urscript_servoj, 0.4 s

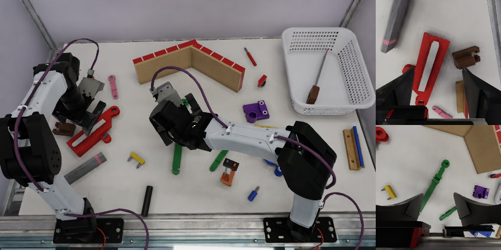R joints 59 103 76 -23 33 15, 296 31 113, 74 18 -64, 42 -87 24, 88. L joints 5 100 79 -63 -5 31, 305 364 93, 10 9 -99, 42 90 12, 87. Camera -177 -14 929, 50 3 -87, 0 -100 -3
servoj([1.0335, 1.8029, 1.3247, -0.4070, 0.5784, 0.2705]) # right
rq_move(3) # right
servoj([0.0848, 1.7498, 1.3703, -1.0949, -0.0830, 0.5346]) # left
rq_move(4) # left

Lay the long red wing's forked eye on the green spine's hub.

servoj([1.0316, 1.8150, 1.3280, -0.4126, 0.5706, 0.2675]) # right
servoj([0.0895, 1.7531, 1.3048, -1.0152, 0.0651, 0.7504]) # left
rq_move(2) # left
